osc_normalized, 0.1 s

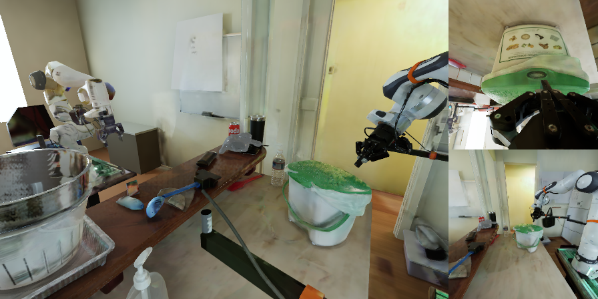R 377 -318 249, 34 61 -72, -86 51 1, 0. Camera 259 590 580, 61 -72 -34, -76 -65 0

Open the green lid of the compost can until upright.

[-0.002, 0.002, -0.088, 0.031, -0.016, 0.003, 1.00]
